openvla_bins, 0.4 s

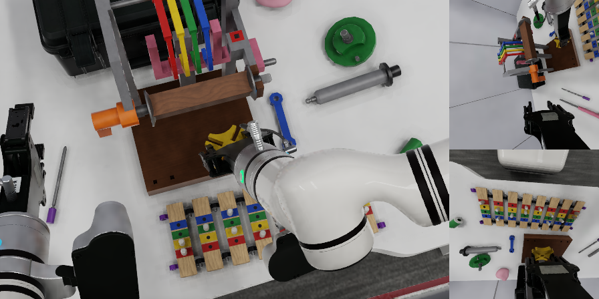R 8 -4 786, -23 -18 96, -92 36 -15, 46. L -203 -14 630, -16 -65 75, -1 76 65, 50. Camera 822, 0 -34 -94

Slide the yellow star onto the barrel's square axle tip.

143 137 121 118 133 136 137 128 128 128 128 128 128 202
